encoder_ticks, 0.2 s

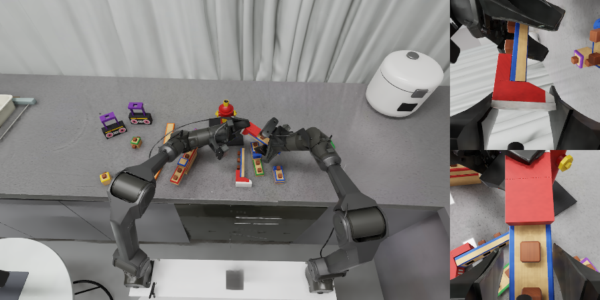R joints 10 90 -73 43 48 -72, 384 -108 120, 42 59 -69, 86 -51 9, 54. L joints -21 108 -77 72 -52 50, 419 -44 161, 34 -94 -8, 27 18 -95, 57. Camera -145 11 870, 55 1 -83, 3 -100 0
2160,3077,1212,2538,2600,1227,54,1807,3279,1171,2869,1454,2617,57

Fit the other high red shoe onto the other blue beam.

2113,3026,1206,2524,2665,1237,56,1804,3276,1164,2864,1446,2618,16
